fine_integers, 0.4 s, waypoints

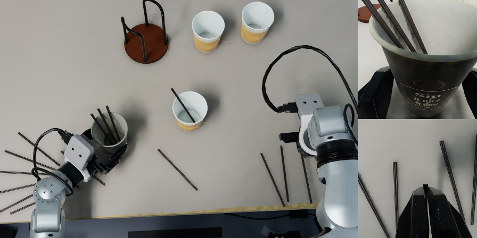R 311 -269 45, 10 0 -99, 11 -99 1, 3. L 328 124 41, 74 -63 -26, -65 -76 1, 61. Camera 65 -18 939, 32 0 -95, 1 -100 0
31094,-26869,4467,31279,1689,1599,278,32797,12426,4136,20692,-7480,15840,6109

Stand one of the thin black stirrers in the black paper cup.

32156,-25423,5849,31539,1989,2253,0,32794,12430,4142,20691,-7480,15839,5810
